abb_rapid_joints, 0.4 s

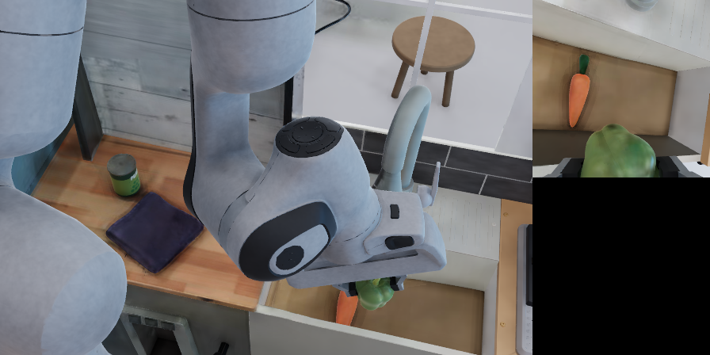R joints -15 30 -28 -160 5 200 -9, 238 -320 191, 2 -35 -94, 17 -92 35, 46. Camera -229 -294 949, 62 16 -77, 25 -97 0
MoveAbsJ [-15.3,29.7,-28.5,-160.0,4.6,200.5,-8.6], vmax, fine, tool0;
g_MoveTo 46.2;

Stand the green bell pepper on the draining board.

MoveAbsJ [-1.2,22.4,-32.0,-170.7,9.5,202.4,-13.1], vmax, fine, tool0;
g_MoveTo 41.3;
